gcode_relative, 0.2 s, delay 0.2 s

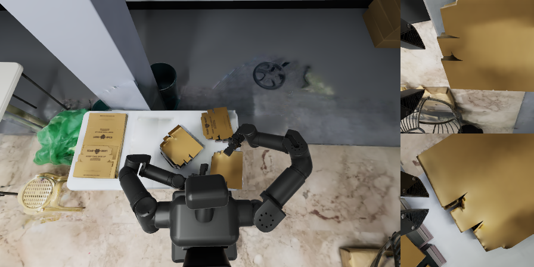R 404 -206 82, -1 0 -100, 60 80 0, 19. L 112 -121 108, -10 -72 -69, -6 -68 73, 63. Camera 64 12 1314, 33 0 -94, 0 -100 0

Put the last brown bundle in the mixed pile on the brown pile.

T1 G91 G1 X10.3 Y18.9 Z1.7 A1.7 B-1.2 C-0.9 S0.0
T2 G91 G1 X11.5 Y25.9 Z2.9 A3.1 B-0.3 C-0.8 S82.0
